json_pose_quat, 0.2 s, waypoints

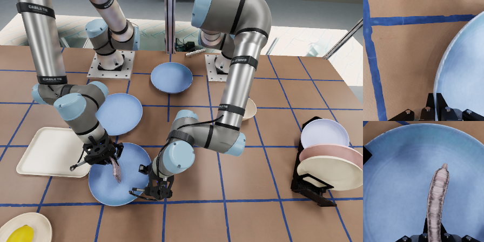R 647 -216 49, 34 19 -92, 51 -86 0, 6. L 686 -69 34, -4 -36 -93, -9 -93 36, 5. Camera 813 17 707, -50 6 -87, 2 100 6
{"right": {"position": [0.647, -0.216, 0.049], "rotation": [0.050, -0.946, -0.257, -0.193], "gripper": 0.006}, "left": {"position": [0.686, -0.069, 0.034], "rotation": [0.182, 0.982, -0.050, -0.010], "gripper": 0.005}}

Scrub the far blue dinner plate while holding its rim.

{"right": {"position": [0.677, -0.212, 0.049], "rotation": [0.051, -0.946, -0.258, -0.191], "gripper": 0.000}, "left": {"rotation": [0.182, 0.982, -0.046, -0.012], "gripper": 0.000}}
